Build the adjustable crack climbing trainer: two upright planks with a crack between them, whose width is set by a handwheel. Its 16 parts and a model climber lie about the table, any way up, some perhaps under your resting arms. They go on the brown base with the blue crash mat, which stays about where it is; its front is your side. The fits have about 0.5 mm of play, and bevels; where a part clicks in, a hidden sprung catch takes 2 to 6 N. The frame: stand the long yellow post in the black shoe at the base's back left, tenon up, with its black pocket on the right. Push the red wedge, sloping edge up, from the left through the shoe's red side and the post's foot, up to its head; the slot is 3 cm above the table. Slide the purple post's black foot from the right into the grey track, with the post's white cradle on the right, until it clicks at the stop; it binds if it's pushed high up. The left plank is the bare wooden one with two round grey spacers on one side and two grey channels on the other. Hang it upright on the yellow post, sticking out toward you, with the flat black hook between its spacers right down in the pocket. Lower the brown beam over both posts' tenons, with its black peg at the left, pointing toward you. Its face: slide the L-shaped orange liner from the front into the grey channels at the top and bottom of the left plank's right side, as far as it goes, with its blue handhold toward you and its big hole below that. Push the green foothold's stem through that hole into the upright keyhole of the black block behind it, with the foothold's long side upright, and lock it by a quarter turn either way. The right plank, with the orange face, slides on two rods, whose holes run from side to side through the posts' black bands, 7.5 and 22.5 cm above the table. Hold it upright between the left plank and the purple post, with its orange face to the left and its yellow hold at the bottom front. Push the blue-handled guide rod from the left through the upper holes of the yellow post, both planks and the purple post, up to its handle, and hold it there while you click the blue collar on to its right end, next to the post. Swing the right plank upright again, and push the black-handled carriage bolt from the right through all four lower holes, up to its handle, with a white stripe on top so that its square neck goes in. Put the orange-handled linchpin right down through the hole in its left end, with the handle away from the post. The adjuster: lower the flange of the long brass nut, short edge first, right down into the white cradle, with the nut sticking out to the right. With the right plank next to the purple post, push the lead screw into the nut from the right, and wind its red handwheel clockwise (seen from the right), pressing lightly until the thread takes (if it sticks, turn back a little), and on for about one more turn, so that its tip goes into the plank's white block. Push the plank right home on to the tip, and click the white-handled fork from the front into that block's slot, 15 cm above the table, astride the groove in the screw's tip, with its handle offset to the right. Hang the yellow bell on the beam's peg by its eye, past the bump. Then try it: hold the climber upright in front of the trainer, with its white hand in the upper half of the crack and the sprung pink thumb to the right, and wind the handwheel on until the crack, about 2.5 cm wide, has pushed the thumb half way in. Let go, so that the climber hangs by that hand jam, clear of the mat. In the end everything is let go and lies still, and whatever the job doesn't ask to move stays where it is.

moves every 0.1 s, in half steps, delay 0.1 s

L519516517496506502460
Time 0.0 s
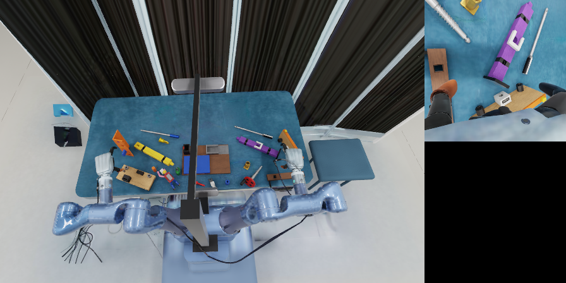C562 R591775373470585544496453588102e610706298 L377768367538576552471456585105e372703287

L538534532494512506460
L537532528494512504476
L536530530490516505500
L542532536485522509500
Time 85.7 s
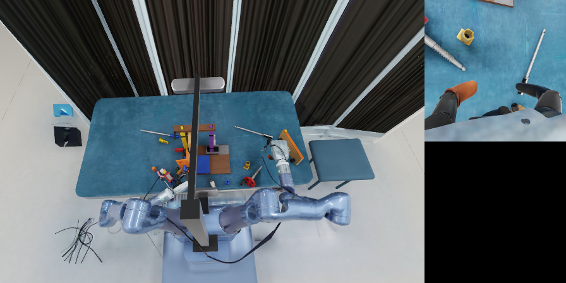C562 R572768379471589535496462592049e610703288 L463775358495505600599489506015e390739298

L509500513507500514490
L509502513507500514490
L507502510503500510490
L502498506
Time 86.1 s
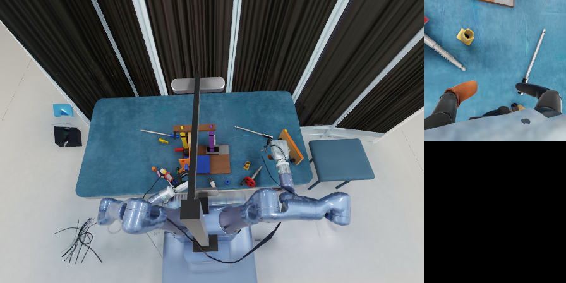C562 R572768379471589535496462592049e610703288 L465776360495501600600499505015e389738299

hold
hold
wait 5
L504496502
L508492506502500502490
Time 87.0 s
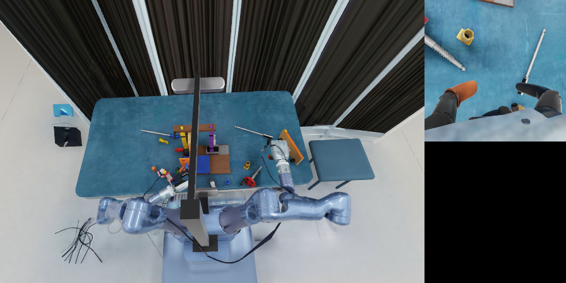C562 R572768379471589535496462592050e610703288 L465775361495500600600499505015e389737300

L510490509
L509490511500500502490
L506494506
hold
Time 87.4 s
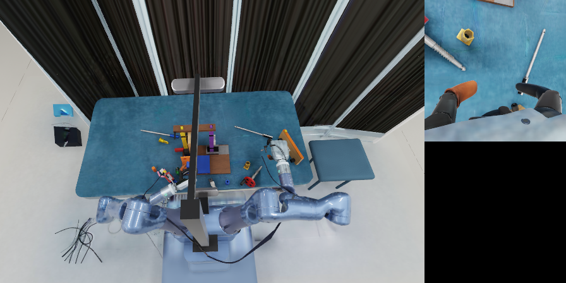C562 R572768379471589535496462592050e610703288 L467773362495500600600500505015e389736300

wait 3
L500500502
L500502504
L500502508
L499502510
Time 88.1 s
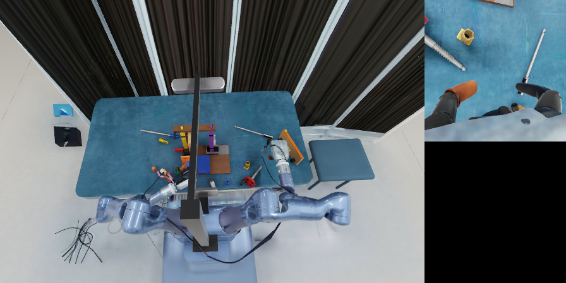C562 R572768379471589535496462592050e610703288 L467773363495500600600501505015e389736301

L499500510
L499498510
L499498510
L499500510
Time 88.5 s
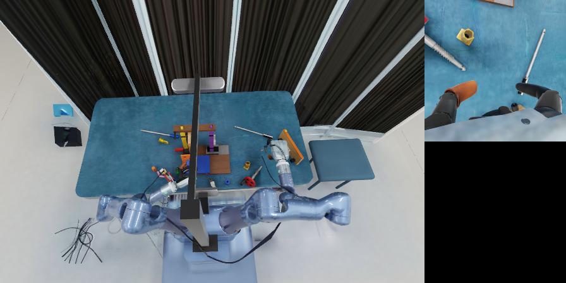C562 R572768379471589535496462592050e610703288 L467773365495500600600501505015e389736302

L499500514
L499498514
L499498512
L499500512
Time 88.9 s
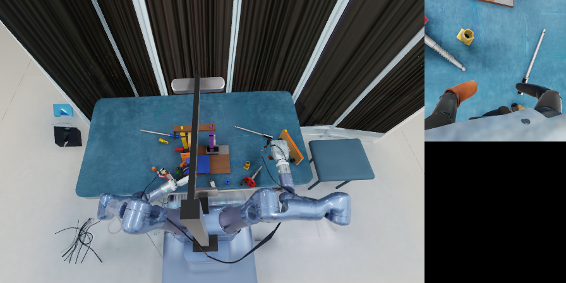C562 R572768379471589535496462592050e610703288 L466773367495500600600501505015e389736304

L499500516
L499498514
L499498514
L499500514
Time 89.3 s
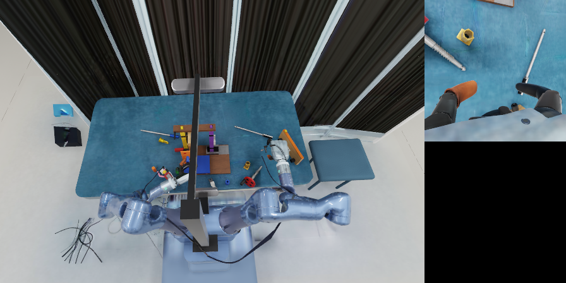C562 R572768379471589535496462592050e610703288 L466773370495500600600501505015e390736305

L499500514
L501500512
L499498514
L499498514
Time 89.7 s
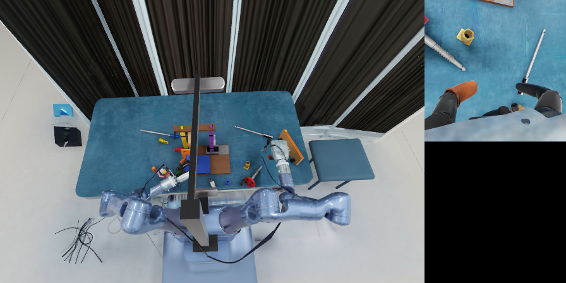C562 R572768379471589535496462592050e610703288 L466773373495500600600501505015e391736307

L499500514
L499500514
L499498512
L499498514
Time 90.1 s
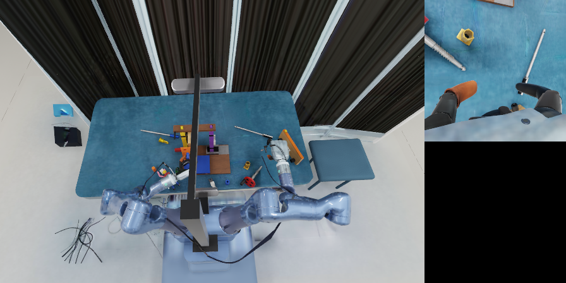C562 R572768379471589535496462592050e610703288 L466773375495500600600501505015e391736308

L499500514
L499500514
L499500512
L499500510
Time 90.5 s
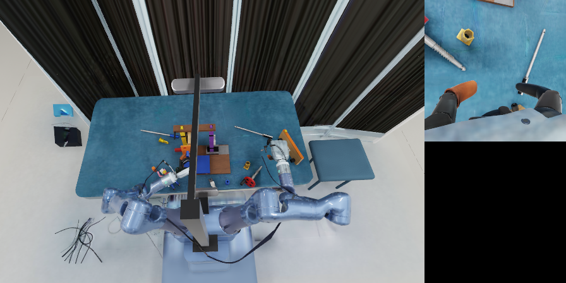C562 R572768379471589535496462592050e610703288 L466773378495500600600501505015e392736310

L500500506
L500500504
L498500506
L496500508
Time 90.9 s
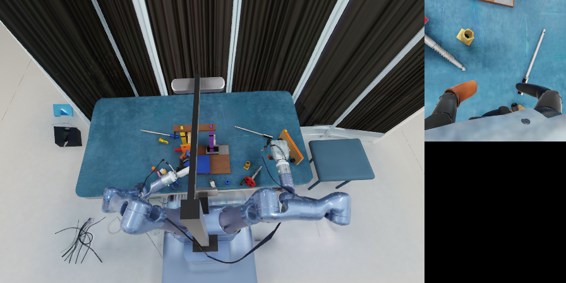C562 R572768379471589535496462592050e610703288 L466773379495500600600501505015e393736310

L493500510
L491500512
L493500510
L494502508
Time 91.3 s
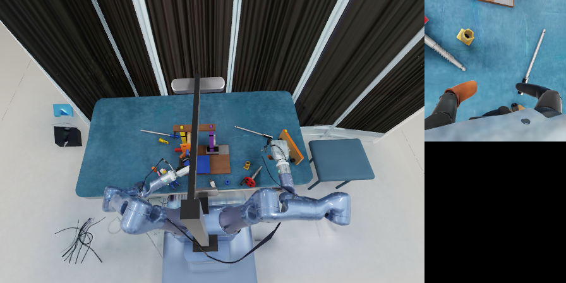C562 R572768379471589535496462592050e610703288 L465773379496499600600500504015e393736311

L496502506
L496502506
L496502506
L494502506
L494502506
L496502506
L498502502
L500502500500500500490
L498502500500502500526
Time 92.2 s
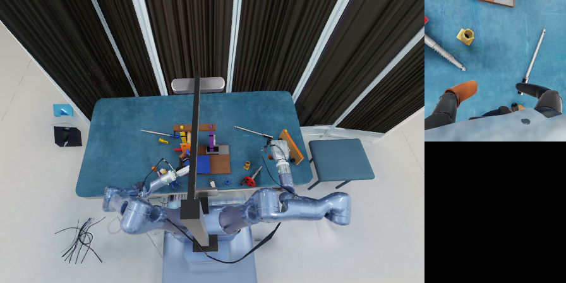C562 R572768379471589535496462592050e610703288 L465773380496499600600500504015e393736311

L498502500500500500526
L500502500500500500517
L502500496500502500506
L504500496
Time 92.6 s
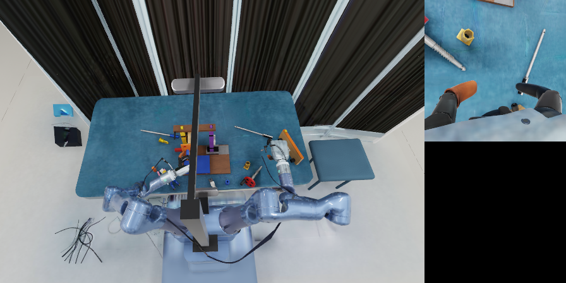C562 R572768379471589535496462592050e610703288 L464773380496499600600500504029e393736311

L504500496
hold
L501500482
L502502466
L501504444498498500507
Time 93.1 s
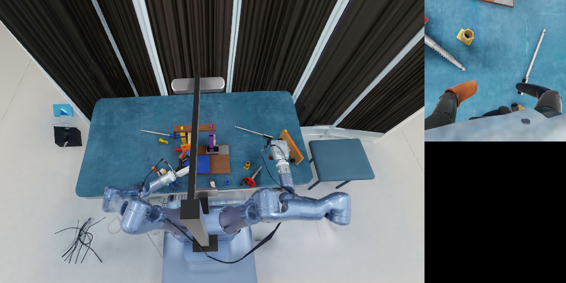C562 R572768379471589535496462592050e610703288 L465773377497499600600500503029e392736309

L500504432494496498507
L499502450494496498506
L488504459488488495505
L479506453480478493500
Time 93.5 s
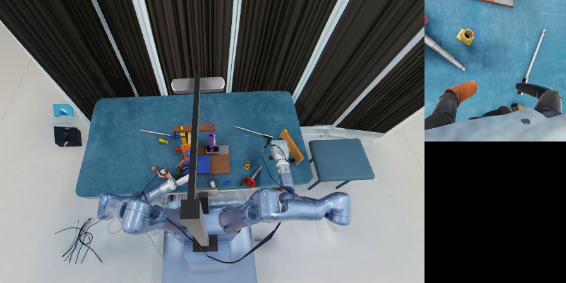C562 R572768379471589535496462592050e610703288 L465773366492503600600498508032e388736300

L475508451474474491500
L472508458475474489500
L470510466475474489500
L472512470474474491500
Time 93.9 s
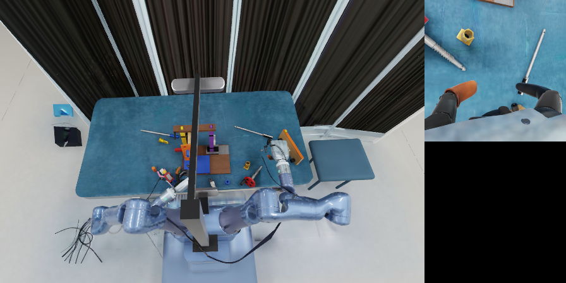C562 R572768379471589535496462592050e610703288 L459775357475521594596494527032e386735287

L469512474474474491500
L469514476475476489500
L467516480475474489500
L467518482476474491500
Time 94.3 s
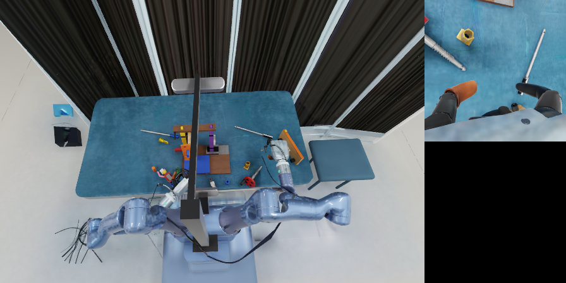C562 R572768379471589535496462592050e610703288 L453777353461539583589493545033e386734275

L467520484476474491500
L467524486474476491500
L468528490477476489500
L470526494480478491500
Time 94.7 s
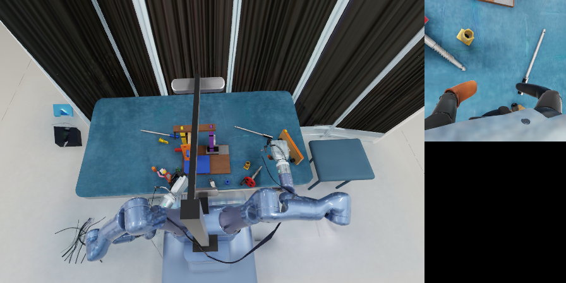C562 R572768379471589535496462592050e610703288 L447782350451555568580496560033e388733266

L478522497484484493500
L486518501490490495500
L490516503494494498500
L492516504496496500500
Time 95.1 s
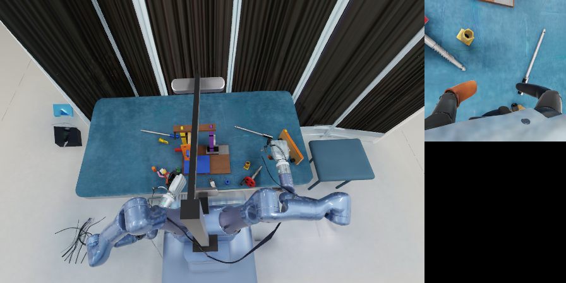C562 R572768379471589535496462592050e610703288 L443786350448562559574499567033e389733263

L492516504496496498500
L492514504496496498500
L492512504496496500500
L494514504496496500500
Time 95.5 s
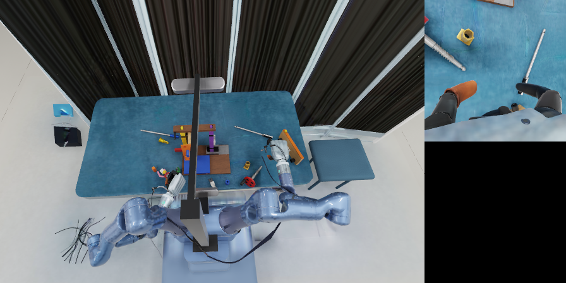C562 R572768379471589535496462592050e610703288 L442788350447564556573500569033e390734263

L496510502
L498504500
hold
hold
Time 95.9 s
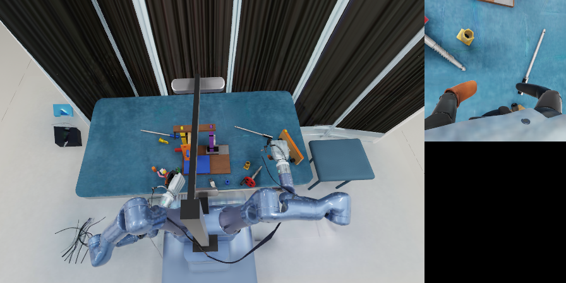C562 R572768379471589535496462592050e610703288 L441790350447565555572500570033e390735263

hold
L496516506
L491532510502500500500
L489532511
L491524512
L493518510
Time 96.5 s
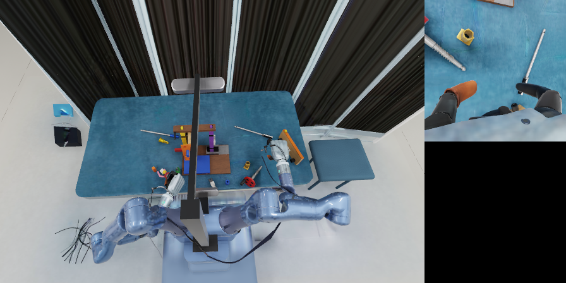C562 R572768379471589535496462592050e610703288 L439796352447565555572500570033e391737266

L496514508
L498506504502500500464
L500500502502500500464
L500498502502500500485
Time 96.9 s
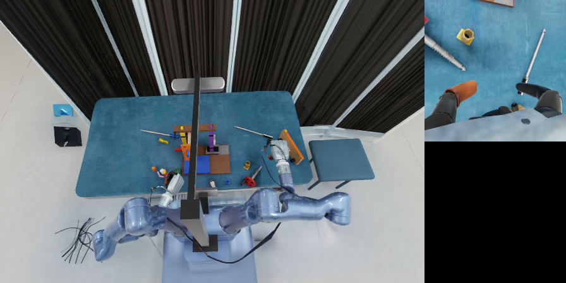C562 R572768379471589535496462592050e610703288 L438798353446564555572500570019e391738267

L502498502502500500485
L502498502500500500485
L502490500
L500484500
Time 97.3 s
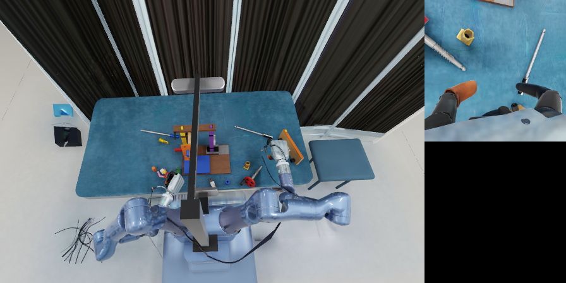C562 R572768379471589535496462592050e610703288 L439797353447564555572500570019e391738267

L496472500
L496462500
L498474500
L498492500
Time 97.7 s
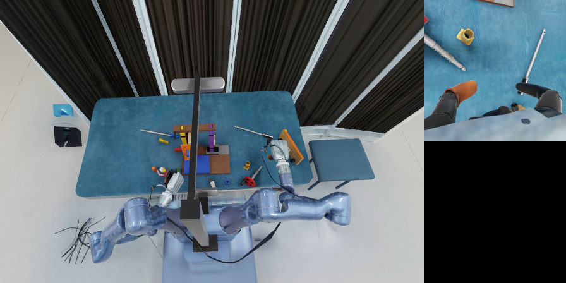C562 R572768379471589535496462592050e610703288 L439791353447564555572499570019e390736265

hold
hold
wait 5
L496486504500506500490
L492470508500512500490
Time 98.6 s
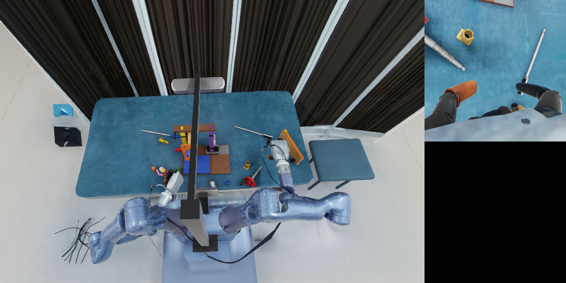C562 R572768379471589535496462592050e610703288 L439791353447564556573500569019e387732267

L479466521500524502490
L470470528500534502490
L462476536502538506490
L458482536504538508490
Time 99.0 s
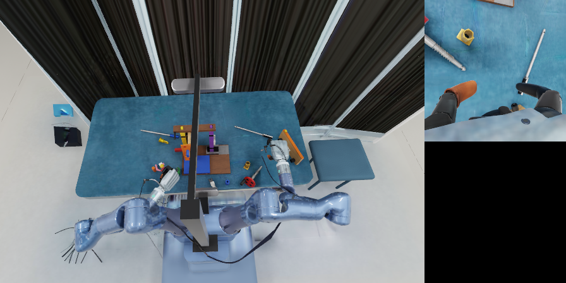C562 R572768379471589535496462592050e610703288 L434785358461566564585499553019e378721279

L458494536504538508490
L460498538504538506490
L462508536502538506490
L466516532504536506490
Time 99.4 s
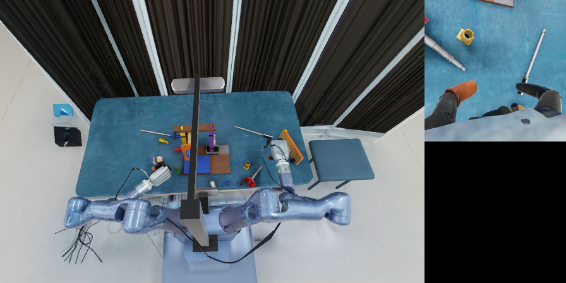C562 R572768379471589535496462592050e610703288 L426785365478566572596500529019e374711295

L479512521504524504490
L493516512502514502490
L500524506500510500490
L498526504500508500490
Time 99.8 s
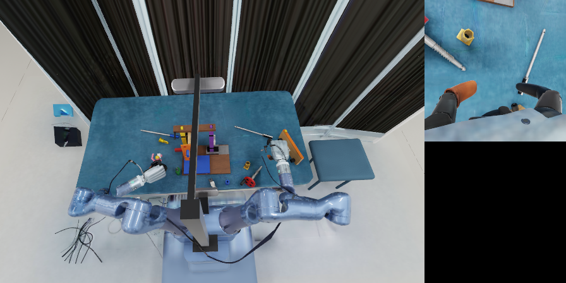C562 R572768379471589535496462592050e610703288 L423789368485564575598503517019e376713303

L500520502500506498490
L502512502
L504512500
L504514498
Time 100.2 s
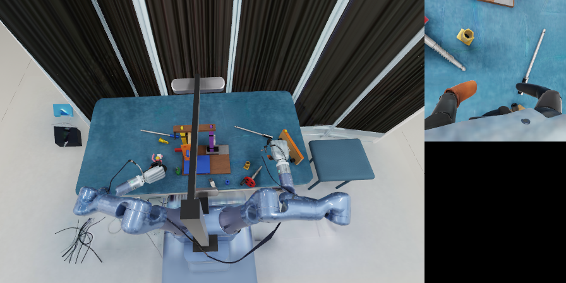C562 R572768379471589535496462592050e610703288 L422792369487564576599502515019e378717304

L504516498
L502516498
L502510498
L504506498
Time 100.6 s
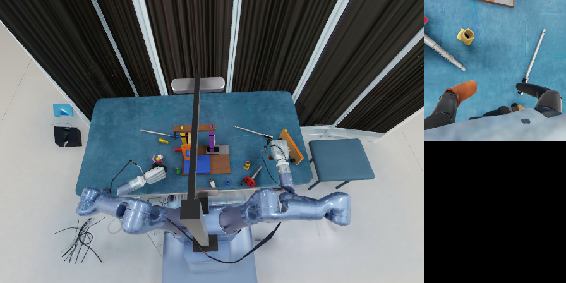C562 R572768379471589535496462592051e610703288 L422795369487564576599502515019e379719304

L504502498
hold
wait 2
L502506498
L502512498
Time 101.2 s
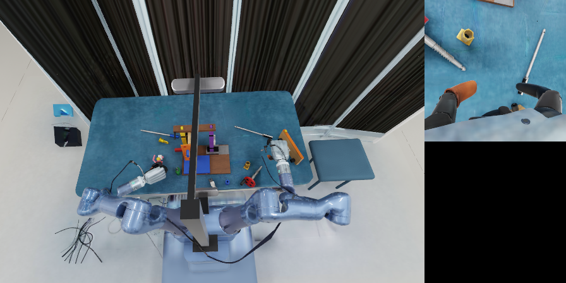C562 R572768379471589535496462592051e610703288 L423795369487564576599502515019e380721304

L502512498502500500490
L500508498
L500508498
L500508500
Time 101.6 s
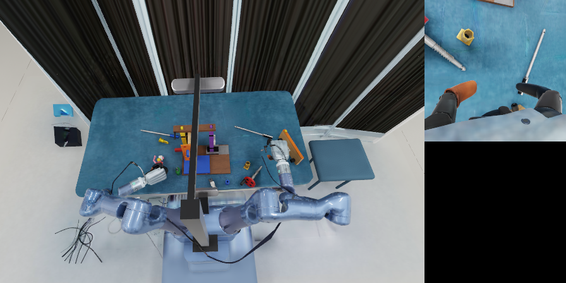C562 R572768379471589535496462592051e610703288 L423797368487564576599502515019e381723304

L500508500
L500504500
hold
hold
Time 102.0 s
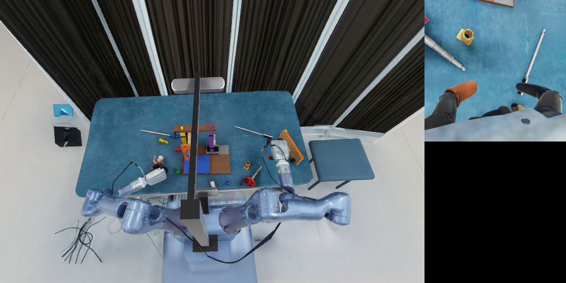C562 R572768379471589535496462592051e610703288 L423798368488563576599502515019e381724304

hold
L500502498500500502526
L500502498500500502526
L498502498498500500517
L498500500500500500506
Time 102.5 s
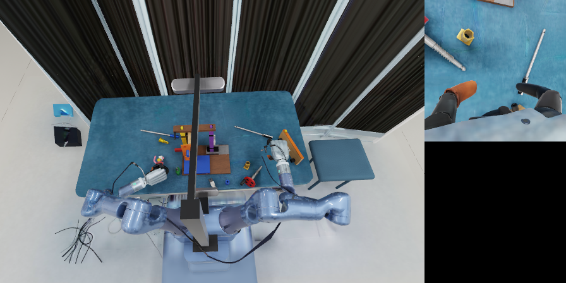C562 R572768379471589535496462592051e610703288 L423798368487564576599502515033e381724304

L500500500500500500505
hold
hold
L500488496
L501478490
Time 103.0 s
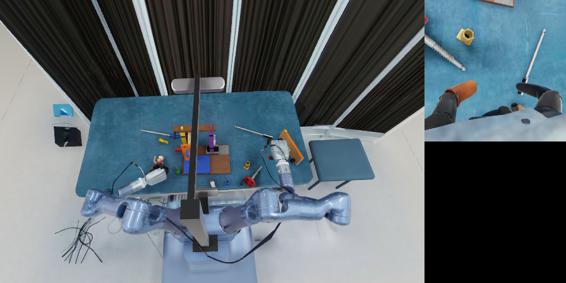C562 R572768379471589535496462592051e610703288 L423798368488564576599502515033e380722304

L501462484
L501454478
L499470486
L496490496
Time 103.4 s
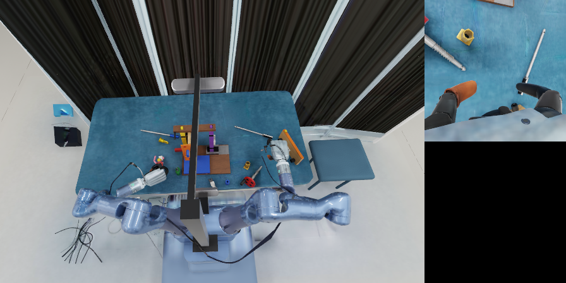C562 R572768379471589535496462592051e610703288 L424790365488564576599501515033e377716302

hold
hold
hold
hold
R472508498498496498477 L476490503498496496500
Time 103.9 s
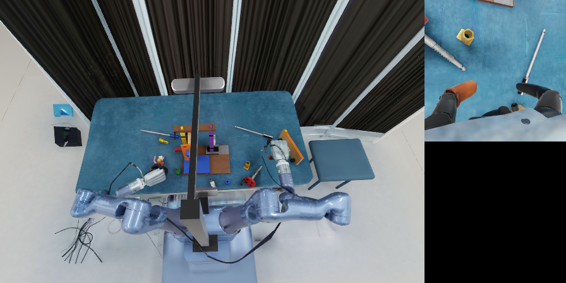C562 R572768379471589535496462592051e610705288 L424790364488564576599502515033e377715302

R444518497498490496477 L452480503499492490500
R442516497498490500490 L452480503500492492500
R444520497498488496500 L478490501
R438526497496484494500 L496496502
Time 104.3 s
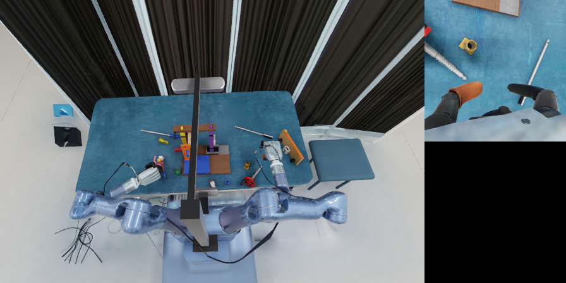C562 R562771378473590533488463592031e609709290 L417787365488565575598497519033e376715300

R428528496496480496500
R456516498498488498500
R456518498498486496500
R444526495498480494500
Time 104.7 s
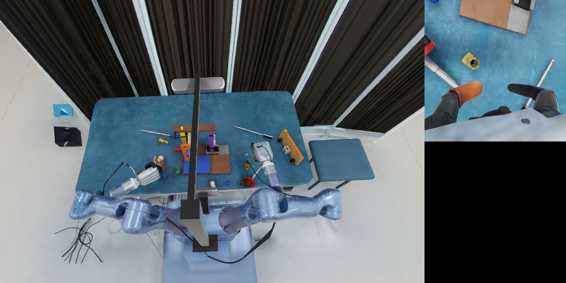C562 R552775378472592528477465591031e608714295 L416787365488565575598497519033e376714300

R430530492498474496500
R430528490502474496500
R430528490504472498500
R435526488504474500500
